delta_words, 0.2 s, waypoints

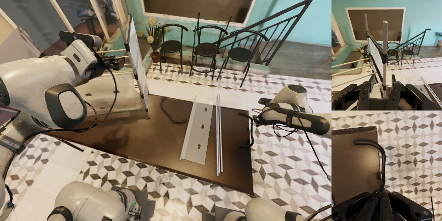R 555 827 413, -1 100 0, 94 0 -34, 0. L -216 310 471, 33 42 84, 93 1 -37, 44. Camera 912, -6 83 56, 100 7 0

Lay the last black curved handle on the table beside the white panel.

R left 5 near 6 ccw 2 L right 0 open 1
